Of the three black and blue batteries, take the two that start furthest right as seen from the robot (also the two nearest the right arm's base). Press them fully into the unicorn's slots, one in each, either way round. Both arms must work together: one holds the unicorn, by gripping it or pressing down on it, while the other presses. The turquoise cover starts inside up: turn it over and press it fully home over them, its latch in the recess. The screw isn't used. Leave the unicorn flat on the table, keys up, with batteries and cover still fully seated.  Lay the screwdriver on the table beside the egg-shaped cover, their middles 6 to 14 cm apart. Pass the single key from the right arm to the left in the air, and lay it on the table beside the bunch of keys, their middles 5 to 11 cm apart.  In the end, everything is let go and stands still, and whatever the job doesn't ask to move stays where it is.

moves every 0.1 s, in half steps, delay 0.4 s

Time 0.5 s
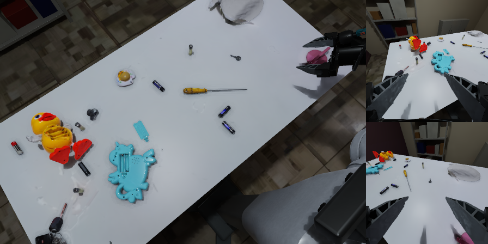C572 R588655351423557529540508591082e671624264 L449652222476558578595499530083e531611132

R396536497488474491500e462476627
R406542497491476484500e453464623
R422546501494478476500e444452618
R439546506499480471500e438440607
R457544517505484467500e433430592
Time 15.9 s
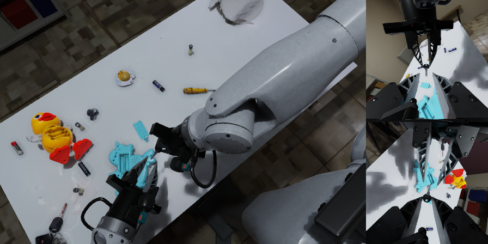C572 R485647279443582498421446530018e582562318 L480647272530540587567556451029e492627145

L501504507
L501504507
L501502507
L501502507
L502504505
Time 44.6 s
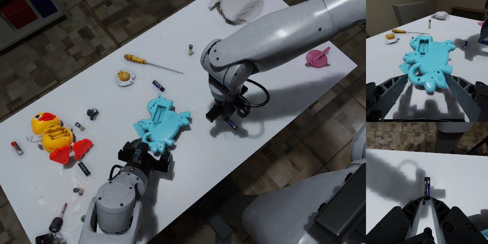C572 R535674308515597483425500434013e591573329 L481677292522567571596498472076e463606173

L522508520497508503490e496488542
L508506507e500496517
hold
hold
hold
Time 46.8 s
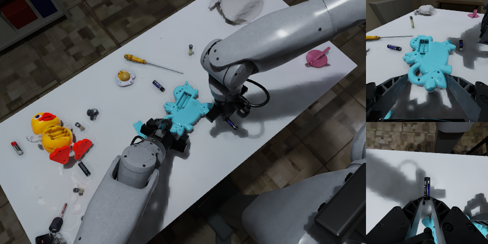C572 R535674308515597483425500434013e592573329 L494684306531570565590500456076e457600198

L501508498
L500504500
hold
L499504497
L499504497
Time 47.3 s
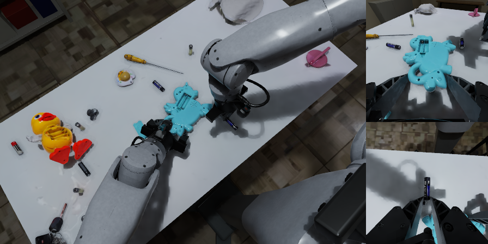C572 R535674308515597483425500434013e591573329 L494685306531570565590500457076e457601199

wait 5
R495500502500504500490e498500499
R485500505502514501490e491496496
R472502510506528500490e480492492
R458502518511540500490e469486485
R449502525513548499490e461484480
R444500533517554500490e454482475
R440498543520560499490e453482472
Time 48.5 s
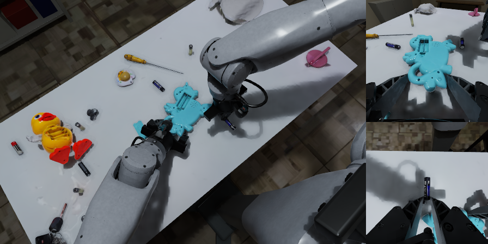C572 R533674308513598483420500440013e590572328 L494686306531570565590500456076e457601199

R439494549522562500490e450482469
R442492552525562502490e451482467
R449488551526560500490e453484466
R457484547524554499490e456488465
R463484543522546500490e461490467
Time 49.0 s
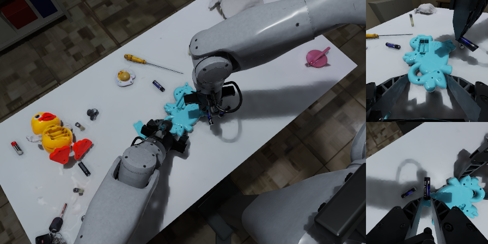C572 R519674316507599490401505488013e581569323 L494686306531570565590500456076e457601199

R471484536519538501490e468492472
R479486526515528500490e477494478
R487490516511516500490e484496485
R495496507504506500490e494498493
hold
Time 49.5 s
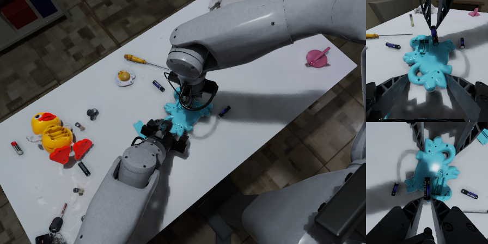C572 R509670327506600507408503539013e571566316 L494686306531570565590500456076e457601199

hold
hold
hold
R497512501
R499522504
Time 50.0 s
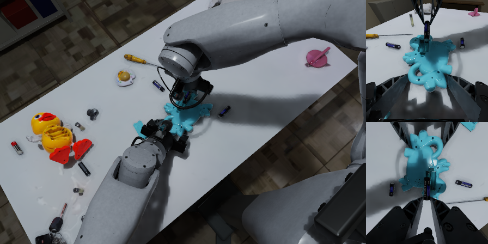C572 R507669330507599512413500549013e568565313 L494686306531570565590500456076e457601199

R499528502
R499528502
R500528500
R502526501
R502522501
R500520500
R497514497
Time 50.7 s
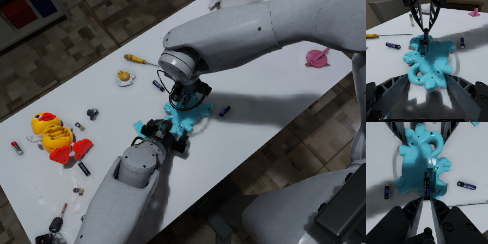C572 R506673331507599512413500549013e566567314 L494686306531570565590500456076e457601199

R497506492
R495502491499496502490
R493504491497494503490
R497506497489492506490
R498510499482492508490
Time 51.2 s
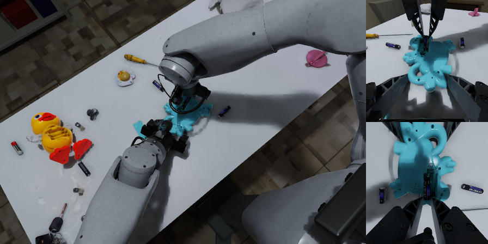C572 R506678330507599512413500549013e565570315 L494686306531570565590500456076e457601199

R500510500482498508490
R500508500484500507490
R501506498490500504490
R501504496495500502490
R500502496497500501514
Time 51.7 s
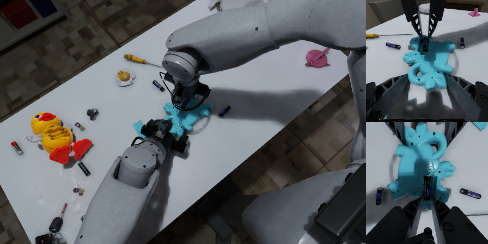C572 R505679330502600505410500544013e567571317 L494686306531570565590500456076e457601199

R500502496
R500502496
R503504497498500499491
R503504499498500499490
R501502498500500500494
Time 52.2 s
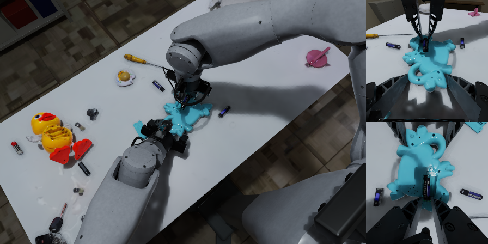C572 R505680330499600499410500544020e569573320 L494686306531570565590500456076e457601199

hold
hold
hold
hold
R499490497
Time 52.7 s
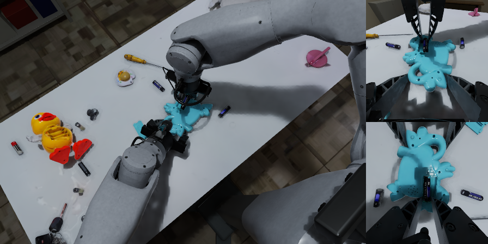C572 R505680330499600498410500544016e569573320 L494686306531570565590500456076e457601199

R498482495
R495482491
R491486490
R492490493
R493494491499498502491
R493498491501500503491
R491498490
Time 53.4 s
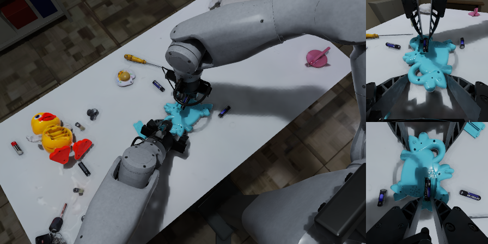C572 R505678328500600498410501545016e569572320 L494686306531570565590500456076e457601199

R493498491
R494502493
R495504496
R496506499
R497506497
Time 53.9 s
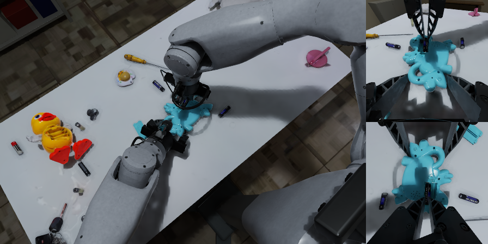C572 R504677326499600498411500545004e569571319 L494686306531570565590500456076e457601199

R496506499
R498506499
R497506501
R497506501
R497506501
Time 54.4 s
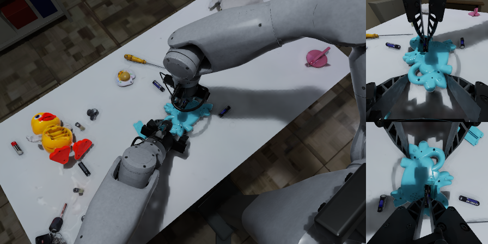C572 R503678325499600499410500544004e568572319 L494686306531570565590500456076e457601199

R497508501
R500510500
R500512500
R500514500
R500516500
R500514500
R502508501
R502506501
R502506501
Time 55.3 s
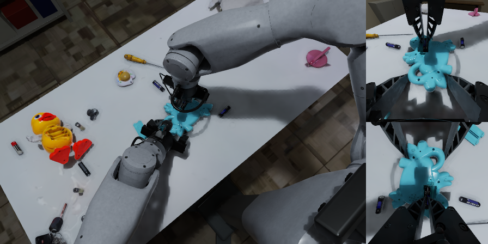C572 R503680325498600498411499545003e568572319 L494686306531570565590500456076e457601199

R502506501
R502506501
R502506501
R502506501
R502506501
R502506501
R502506501
R502506501
R502506501
R502494501501498498523
R502482501501498498523
R501472503501500498513
R497470501
R495466502
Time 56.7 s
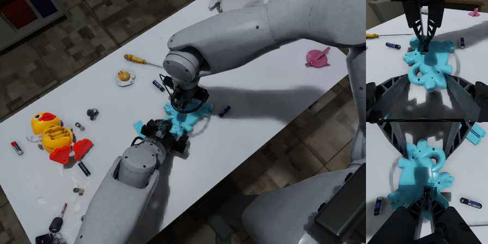C572 R503680325498600498411499545004e567573319 L494686306531570565590500456076e457601199

R494478504
R494490504
R497496503
R497496503
R497496503
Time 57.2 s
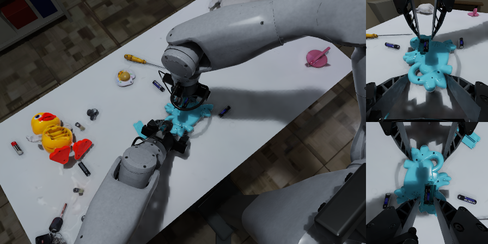C572 R503675324500600498410501544027e568570318 L494686305532570565590500456076e457601199

R497496503
hold
hold
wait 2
R506500496499502502500e504494500
R522504483497506501500e514482493
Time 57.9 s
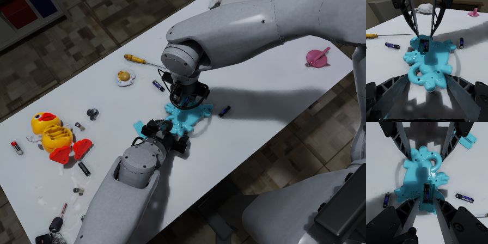C572 R503674325500600499410500544027e569569317 L494686305532570565590500456076e457601199

R547508474497514501500e521466485
R568510469500522500500e531454476
R589510471501528498500e537448472
R601510474503532497500e541448469
R603508481505532493500e541454469
R588506484505526493500e532466474
R557502493504516495500e522478483
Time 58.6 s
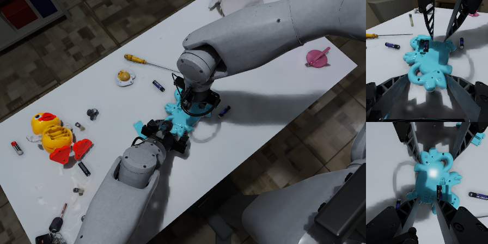C572 R512676319497600497417499556027e574562314 L494686305532570565590500456076e457601199

R525500497501506498500e509490493
R506500500
R504502500
R504502500
hold
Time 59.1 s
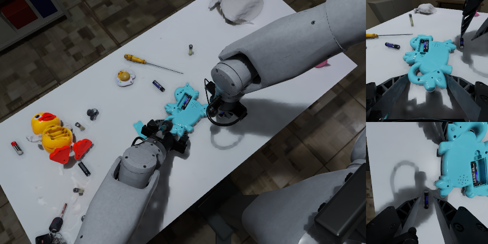C572 R531677315500600500431500573027e581554308 L494686305532570565590500456076e457601199

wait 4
R500510500500498500500
R502520501500496500500
R504528500
R503528499
R503524499
R502518501
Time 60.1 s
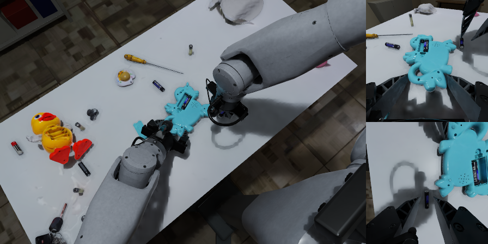C572 R532678315499600500431500573027e581554309 L494686305532570565590500456076e457601199

R500514500
R500512500
R500508500501498498472
R500504500501498498472
R500502500502498501487
